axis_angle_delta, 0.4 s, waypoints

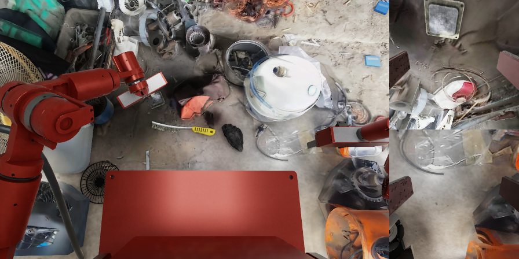R 318 -404 218, 1 0 -100, 2 -100 0, 94. L 539 212 114, 34 14 -93, -52 85 -7, 94. Camera 189 31 943, 24 -1 -97, 1 -100 1

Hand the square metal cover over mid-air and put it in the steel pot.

right rotation: -0.15 0.69 -0.71 0.1; gripper: 9.3
left position: 0.1 -2.4 -4.9; rotation: 0.49 0.17 -0.85 7.8
